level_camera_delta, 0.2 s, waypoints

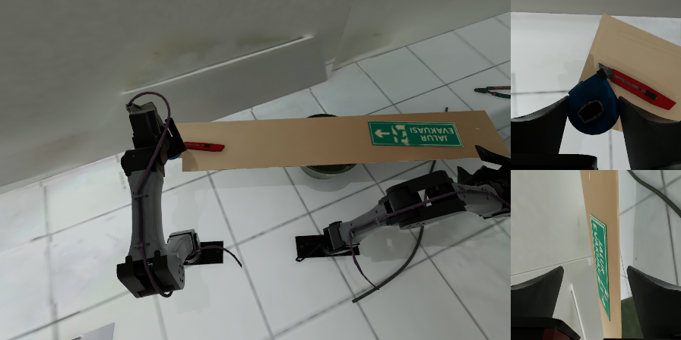R 658 724 404, 33 33 89, -9 95 -31, 86. L -278 697 443, -17 67 72, 93 -14 35, 64. Camera 945, -1 89 46, 100 2 0

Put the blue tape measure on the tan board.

R500500500500500500501 L533497512494504496459
